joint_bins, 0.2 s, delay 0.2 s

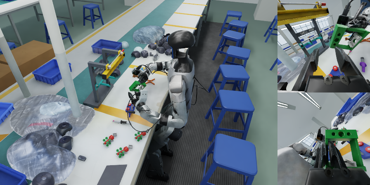R joints -31 -36 27 0 87 43 46, 236 17 173, 1 99 15, 57 12 -81, 6. L joints 10 25 5 -18 -12 -20 -43, 260 98 148, 68 -72 12, -64 -67 -37, 38. Camera -34 966 893, 22 -75 -63, -96 -28 0

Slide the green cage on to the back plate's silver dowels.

128 128 128 128 128 128 128 0 123 124 127 143 128 110 127 118
